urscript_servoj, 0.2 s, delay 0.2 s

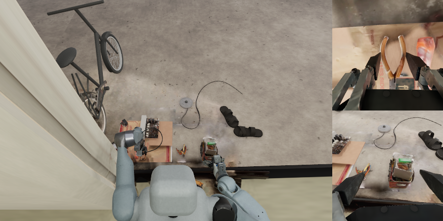R joints -115 32 43 138 60 -19 29, 383 -282 283, 82 9 -57, 12 -99 1, 101. L joints -28 -81 144 -58 14 -40 -4, 488 245 29, -16 -5 -99, 4 100 -6, 47. Camera -102 11 1548, 57 2 -82, 0 -100 -2
servoj([-2.0083, 0.5546, 0.7546, 2.4145, 1.0462, -0.3234, 0.4978]) # right
rq_move(0) # right
servoj([-0.4848, -1.4157, 2.5131, -1.0183, 0.2401, -0.7024, -0.0622]) # left
rq_move(137) # left

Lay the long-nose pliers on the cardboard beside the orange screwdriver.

servoj([-0.4536, -1.3938, 2.4652, -1.0001, 0.2617, -0.7071, -0.0303]) # left
rq_move(103) # left
